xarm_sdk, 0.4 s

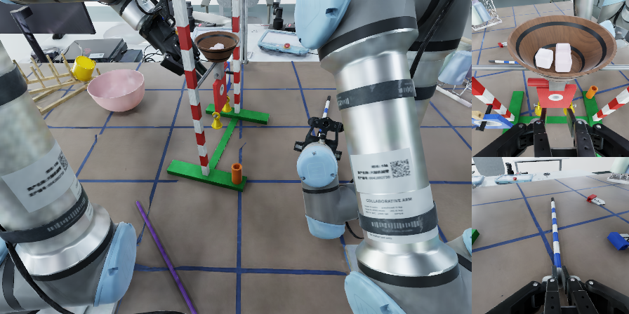R 432 -240 19, 77 -28 -57, -34 -94 0, 11. L 488 105 236, -20 -68 -71, -96 28 0, 34. Camera -133 -7 579, 68 2 -73, 2 -100 -2
right.set_servo_cartesian([432.0, -240.0, 19.5, 179.8, -54.9, -19.6])
right.set_gripper_position(104)
left.set_servo_cartesian([488.1, 104.5, 235.8, -180.0, -44.9, -106.5])
left.set_gripper_position(330)

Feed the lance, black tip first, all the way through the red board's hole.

right.set_servo_cartesian([451.2, -235.1, 69.2, 179.0, -54.1, -16.6])
right.set_gripper_position(2)
left.set_servo_cartesian([481.1, 81.3, 211.7, -180.0, -45.0, -106.6])
left.set_gripper_position(328)
